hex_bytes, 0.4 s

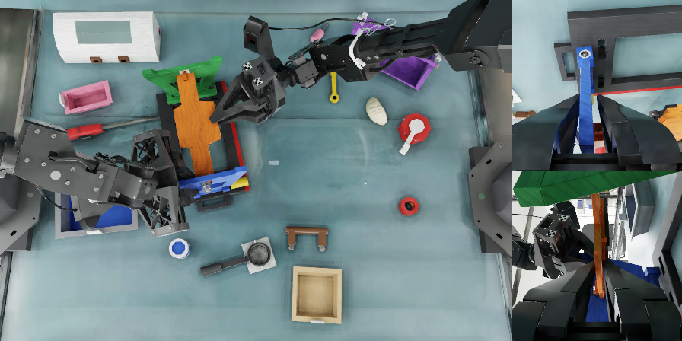R -60 686 276, -86 1 -51, 2 100 -3, 5. L -106 703 163, 37 91 18, -23 -10 97, 13. Camera 783, 0 97 26, 100 0 0

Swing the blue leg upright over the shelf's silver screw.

7F47FF81B816823823FFF7FB81580282A8027D1CF1
